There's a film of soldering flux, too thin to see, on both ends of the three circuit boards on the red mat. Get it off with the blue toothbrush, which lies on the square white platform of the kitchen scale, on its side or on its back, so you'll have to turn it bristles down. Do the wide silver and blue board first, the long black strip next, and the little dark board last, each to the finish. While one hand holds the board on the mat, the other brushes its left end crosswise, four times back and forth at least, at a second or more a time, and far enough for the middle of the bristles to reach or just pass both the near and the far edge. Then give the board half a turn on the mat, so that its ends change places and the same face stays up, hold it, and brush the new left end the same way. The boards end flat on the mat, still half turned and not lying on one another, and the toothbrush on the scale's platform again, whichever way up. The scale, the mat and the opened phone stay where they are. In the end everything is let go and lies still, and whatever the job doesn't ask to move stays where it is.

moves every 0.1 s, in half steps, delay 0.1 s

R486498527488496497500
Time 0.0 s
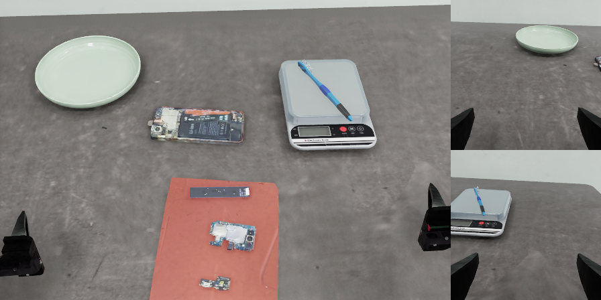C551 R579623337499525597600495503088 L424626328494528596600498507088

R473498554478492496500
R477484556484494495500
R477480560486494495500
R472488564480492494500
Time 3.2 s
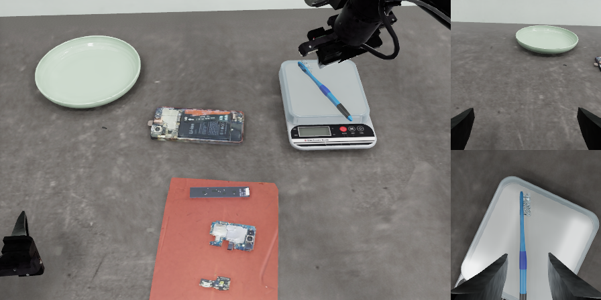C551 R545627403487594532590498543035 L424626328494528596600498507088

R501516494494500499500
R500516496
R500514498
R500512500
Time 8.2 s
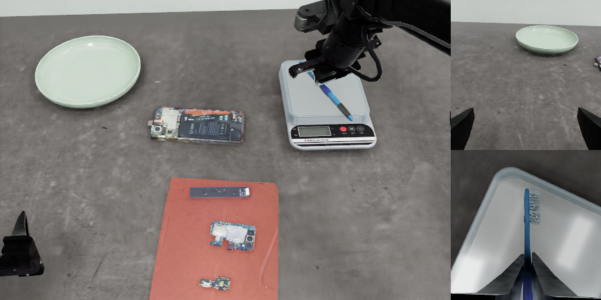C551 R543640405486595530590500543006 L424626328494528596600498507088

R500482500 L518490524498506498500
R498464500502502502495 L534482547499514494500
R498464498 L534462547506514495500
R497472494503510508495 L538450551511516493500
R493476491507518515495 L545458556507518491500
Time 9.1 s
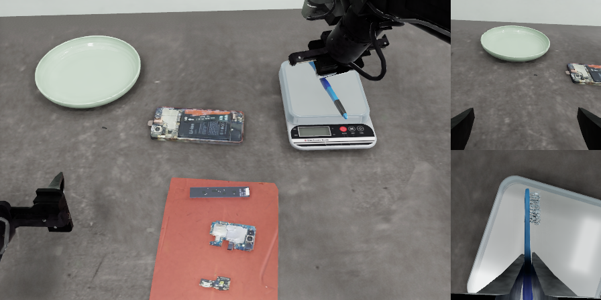C551 R542634402482592536595507530006 L436623343511534593599491491088

R490480505515522517495 L549478534503522490491
R488480499516528521495 L561484539499526488491
R492482501513520517495 L548486528501520490500
R492478505515522517495 L550484526503520490494
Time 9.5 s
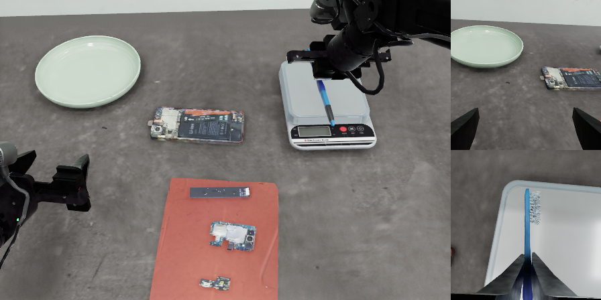C551 R540632401478587544597517516006 L445621350525535590597485479080

R492480499514528521495 L563490534501526488494
R492482501513520515495 L550488524501522490500
R492478503515522515495 L552486525501522490494
R494480499516528519495 L563488534499526488494
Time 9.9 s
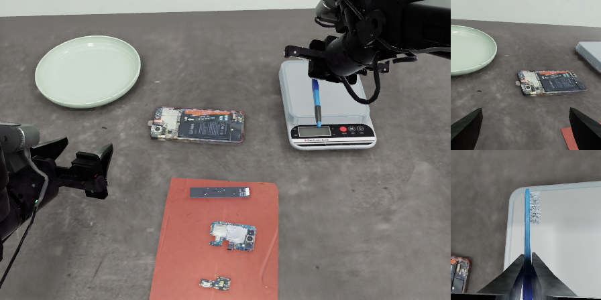C551 R538631399475582552596527504006 L454621355538535586592479468073

R496480502513522515495 L548490524501520490500
R495478506515522515495 L550490522501522490494
R496478500516528519495 L562490531499526490494
R496480502513522515495 L550490522501522492500
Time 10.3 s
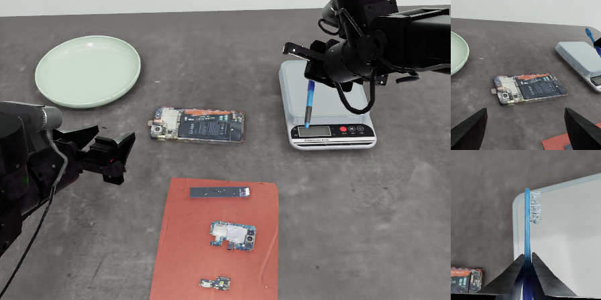C551 R537630398475576560593537492006 L463621360551534579586473457065

R496476504515524515495 L550492522499522490494
R496476500516530519495 L562494529497528488494
R498480502513522515495 L548492520499522490500
R498476504515524517495 L550494520499522490494
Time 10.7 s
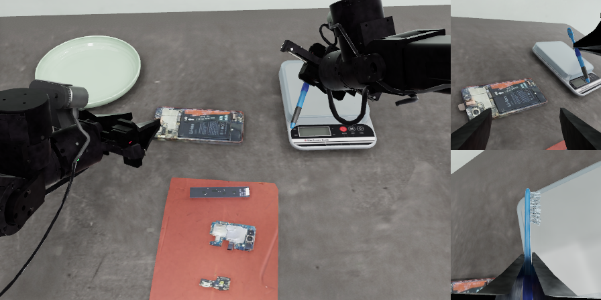C551 R535628396477569568586547482006 L472621366563532571578467446058

R498476498516530519495 L564494530499526488494
R498480500513522513495 L548494520499522492500
R500478502513524515495 L549494518499522490494
R500476498516530519495 L562498529497526490494
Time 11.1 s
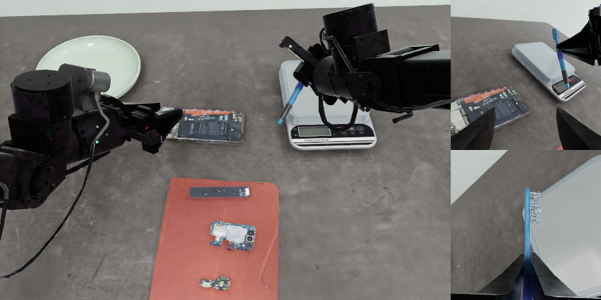C551 R534627395480563575578557473006 L481620371573529562568462437051

R498480498513522515495 L549502518497522492500
R500476500515524517495 L549500516497522492494
R500476496516530519495 L560500525495528490494
R500480498513524515495 L547502516497522492500
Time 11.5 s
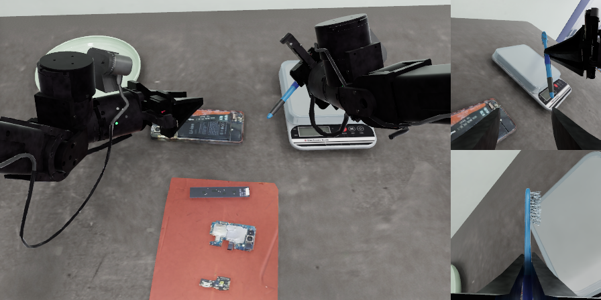C551 R533625394485556581567566466006 L490620376582526551557458430043

R502478498513524517495 L547504514495522492494
R502478496514530519495 L558502525495526490494
R500482496513524515495 L547504516495522492500
R502482496511522513495 L541506510495518494495
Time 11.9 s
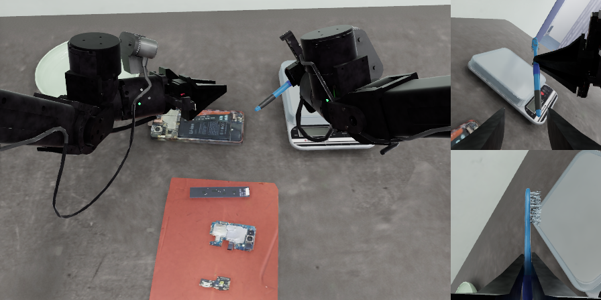C551 R531623392491550586554575462006 L499619381589522539545453424036

R504484496511522513495 L541504514497518494495
R502484496511522513495 L543506512497518494500
R504488498509518511495 L532508507496514496500
R506492499506510505495 L528508504496508498500
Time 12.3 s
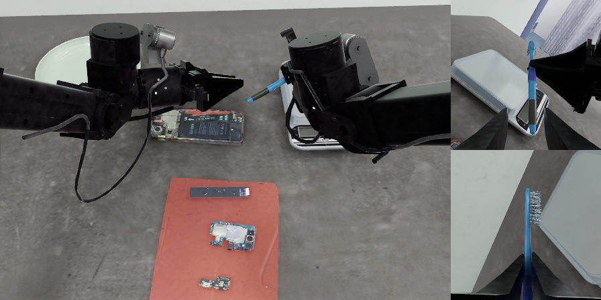C551 R530621391497545589543581460006 L506619384593519531536450421031

R508494501504506500495 L526508502498506498500
R508494501 L524510502
R506494501 L520510504
R506494501 L518508506
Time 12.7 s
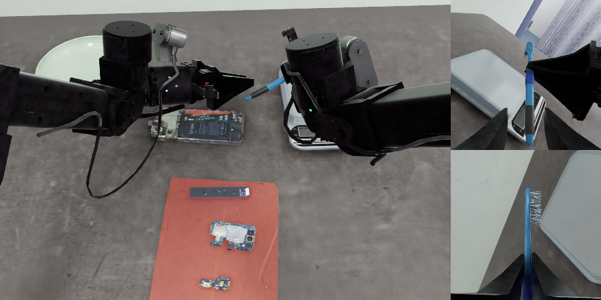C551 R530621391499544590540582460006 L510620385594518528533449421031

R504496500 L520508504
R502496500 L520510504
L514508503
L508508503
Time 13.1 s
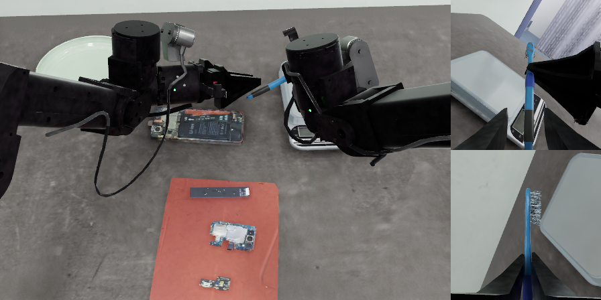C551 R531621391500543590540582460006 L513620386594518528533449421031

L504506502
L504508500
L504508500
L504508500
L504504500
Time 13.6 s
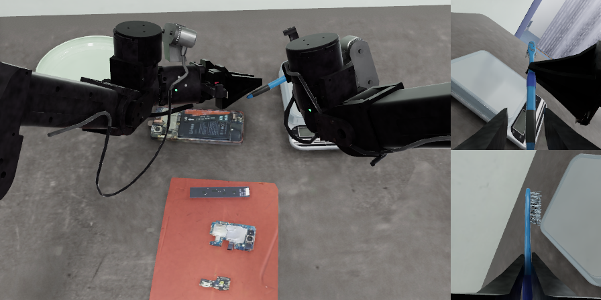C551 R531620391500543590540583460006 L513621386594518528533449421031

hold
hold
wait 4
L512500499500502498500
L526500500
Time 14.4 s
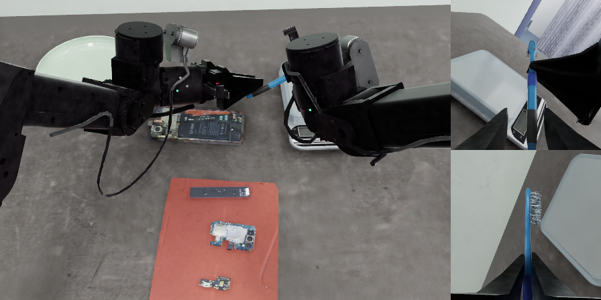C551 R531620391500543590540583460006 L514621386594518527533449421031

L532502499502502496500
L528502502
L514502505
L509500507
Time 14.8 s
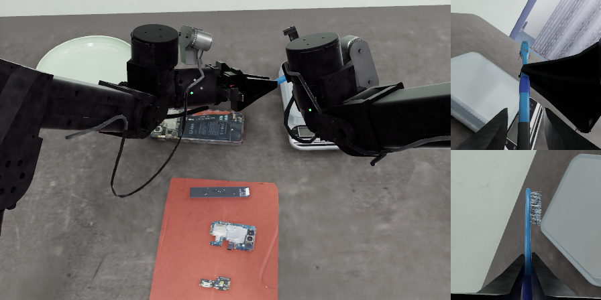C551 R531620391500543590540583460006 L519622386595516526530449419031

L511502507
L514504505
L514504505
L511504507
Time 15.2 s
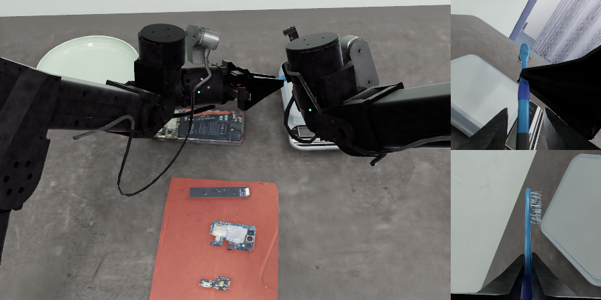C551 R531620391500543590540583460006 L522622387595516526530450419031

L512504505
L506506503
L502506502
L498504504498500500469
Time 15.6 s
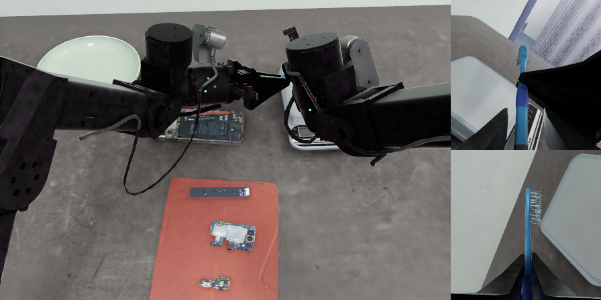C551 R531620391500543590540583460006 L524622387595515526530450419031

L498504504498500500469
L498504502498500500484
L498502498498502500491
L498502498498502500491
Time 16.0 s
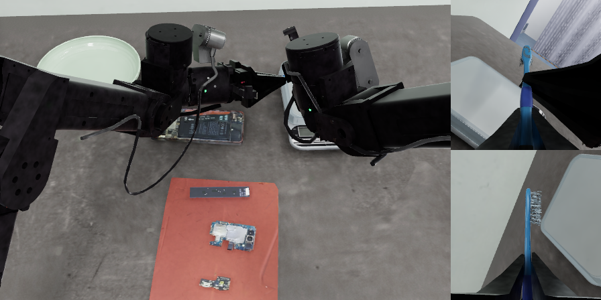C551 R531620391500543590540583460006 L524622388595515526531450419010

L500502498500502500491
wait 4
R502500500500500500529
R500500500500500500529
R500500500500500500520
L497498506
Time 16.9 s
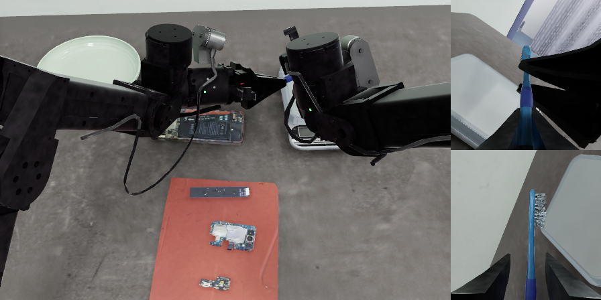C551 R531620391501543590540583460032 L524622387596515524529449419010

L497498506
L497500506
L500498504
hold
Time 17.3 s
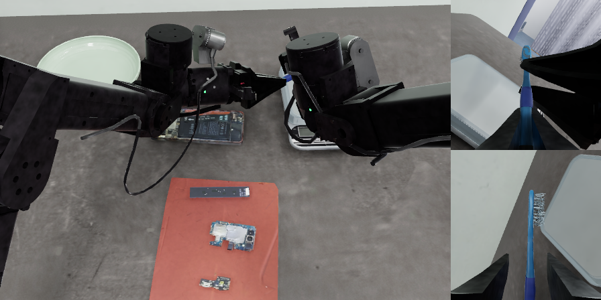C551 R531620391501543590540583460033 L524622387596516525530449419010

hold
R500492478
R500482458
R495486445492502501500
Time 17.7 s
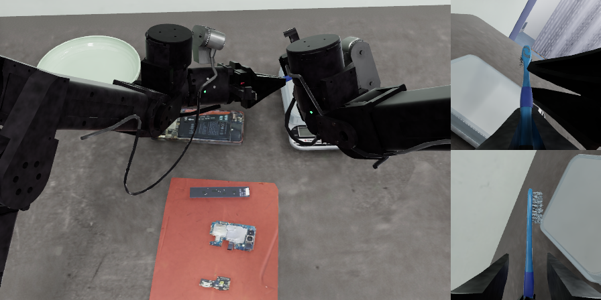C551 R531619389500543590540583461033 L524623387595516526530449419010

R493500441484506503500
R490520435471510506500
R486530433463514507500
R487532439465514507500 L478504480506506503491
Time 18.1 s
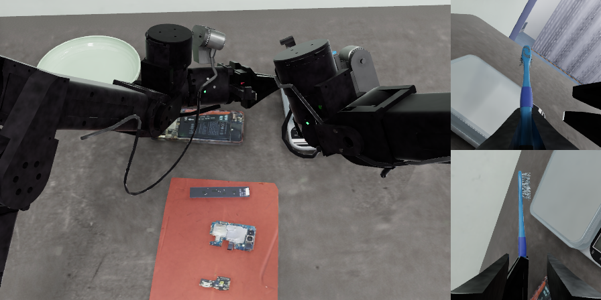C551 R528618378501553585537579451033 L524623388595516526530449419010

R493532443467514505500 L455508460509514507491
R494528449472514504500 L444506451513520507491
R492526451472512504500 L442506449516522505491
R492526449471512506500 L445510445516522505491
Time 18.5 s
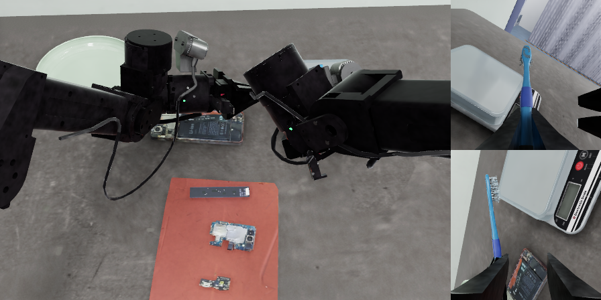C551 R525622368505568573530569434033 L516624381596518520526455414010

R490526449471510506500 L445510445513522507491
R490526449469510505500 L445508445513522507491
R490526449469510505500 L443510443513522507491
R491526447472510504500 L445512443513522507491
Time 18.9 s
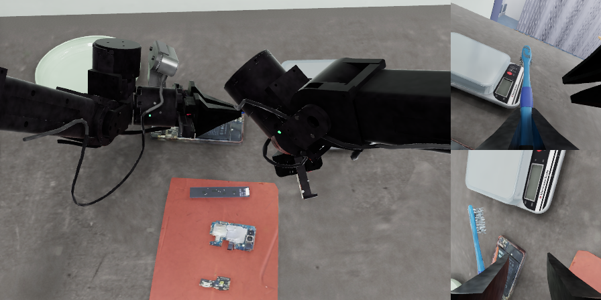C551 R522625359506579561524558422033 L505625372597521510517465408010

R491526447472510504500 L445512441514524505491
R491526447470512503500 L443512439514524505491
R491524447470512503500 L443512439512522505491
R491524445470512503500 L443510439512522505491
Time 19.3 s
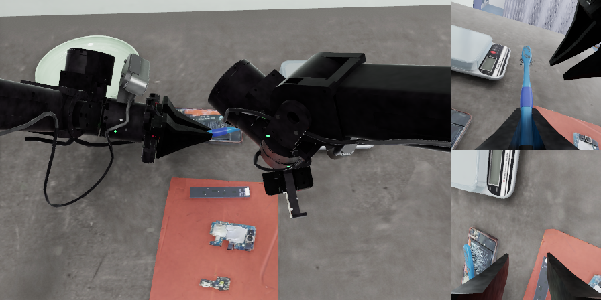C551 R518629351506588546517545412033 L494628363597526499506474404010

R491524445470512503500 L443506439512524505491
R493522447472510504500 L445502439512524503491
R491522447472510504500 L445506437510522503491
R491522447470510503500 L443508437510522503491
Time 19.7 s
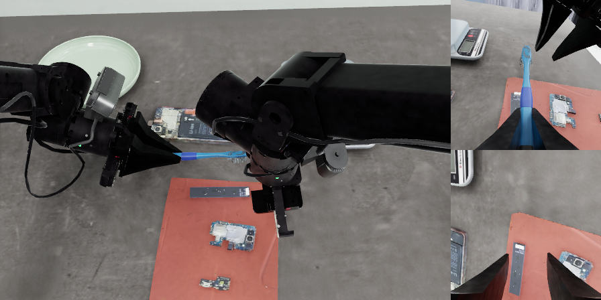C551 R515632342504595531510531405033 L483629353594531489494483402010

R490524449470512503500 L443508441512520505491
R488530455472510504509 L443508439512522505491
R485534463472510502509 L445510439510522505491
R487534469476510502505 L451508442506520505491
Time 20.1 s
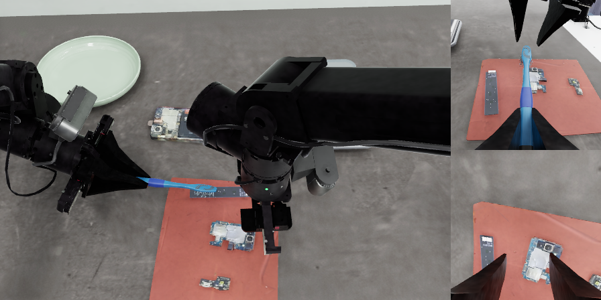C551 R511637335502599515504515401039 L472632344591537480482494402010

R486536479478508502514 L468512453506518505491
R483538486480508500514 L483514464504514504491
R485536491482508500507 L490512473502512502491
R491526491486506501500 L492508479498508502491
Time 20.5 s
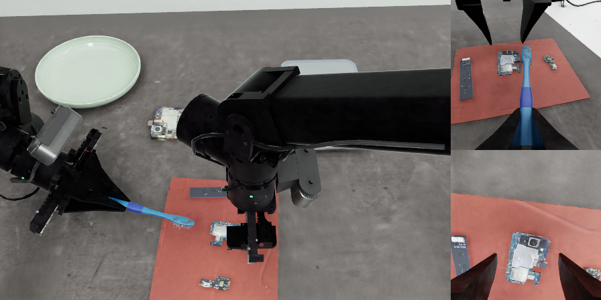C551 R507644332500600503501503400055 L467635337587542473470500404010

R499514492490504499500 L501508484496506502491
R503506492494504497500 L507510487496504502491
R507502493496504498500 L511510487496504500491
R507502493 L511510489494504501491
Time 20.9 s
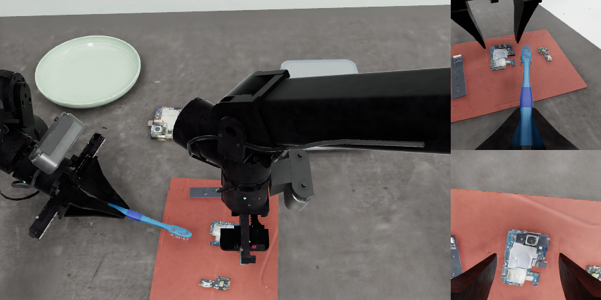C551 R506646332499600500499500400055 L466637336585545471466504406010

R507502493 L511510489494504501491
R507502493 L511510491494504501491
R507502493 L509506491494502501491
R505502494 L505500490492500499491
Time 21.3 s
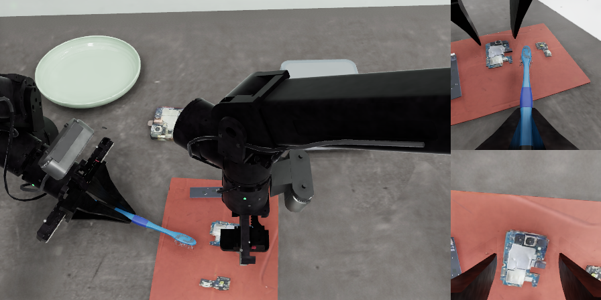C551 R506646332499600499498499400055 L468640336583546469462506408010

R502502496 L503496490492498499491
R502500498 L503494490490498499491
L503494490490498499491
L503494490490498499491
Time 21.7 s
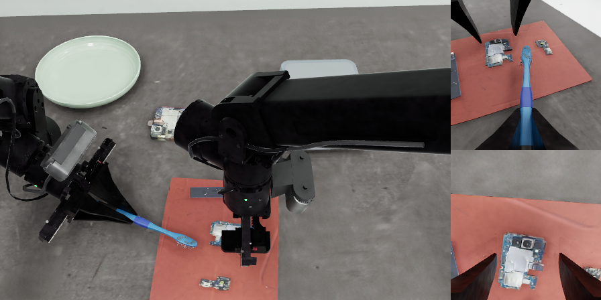C551 R506646331500600498498498400055 L468641336583547469462506408010

L503494492492498499491
L503496494
L502496496
hold
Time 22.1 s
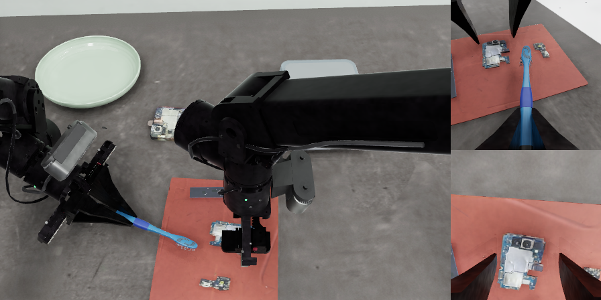C551 R507646331500600498498498400055 L469641335583546468463502407010

hold
hold
hold
R498502504500514500500
R495504508500528500500
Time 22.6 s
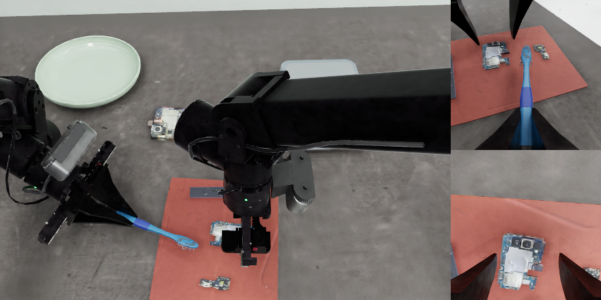C551 R507646331500600498497498400055 L469640335583545468463502407010

R495508510500528500500
R497512508500520500500
R498514504500510500500
R496514504
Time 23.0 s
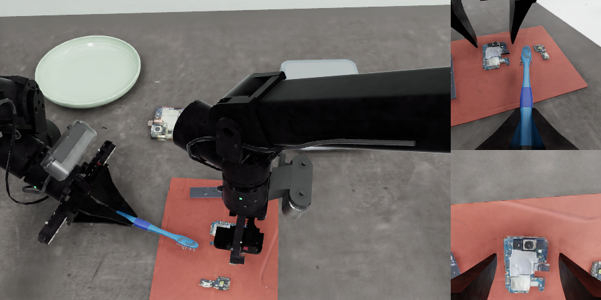C551 R506648332500600498483498402055 L469640335583545468463502407010

R498512502
R498510502
R498510502
R498510504
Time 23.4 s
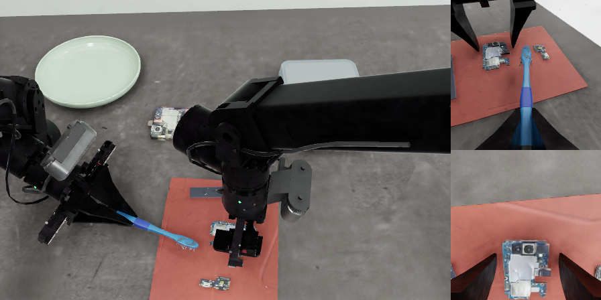C551 R506649332500600498482498402055 L469640335583545468463502407010

R498510504
R498512502
R498514504
R500500500
R500500500
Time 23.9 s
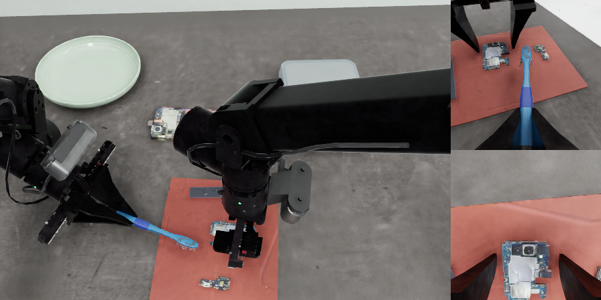C551 R506650332500600498482498402055 L469640335583545468463502407010

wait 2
R498500502
R498498502
R498498502500500500482
R500500500500500500482
R500500500500500500490
R500500500500500500495
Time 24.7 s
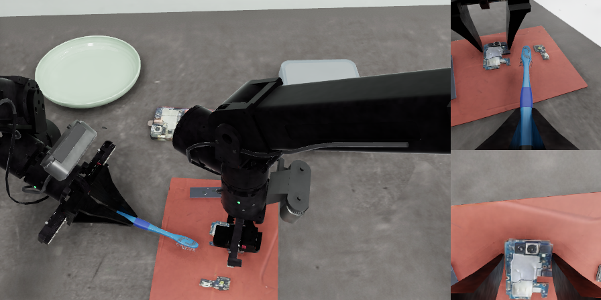C551 R506650333500600498482498402042 L469640335583545468463502407010

R500500500500500500495
R500500500500500500495
R500504500500500500505
R500506500
R500506500
R500506500
R500506500
R500506500
R500506500
R500504500
R500504500
R500506500
R500506500 L512500527
R500504500 L520502548
R500504500 L518502542
R500504500 L518504530
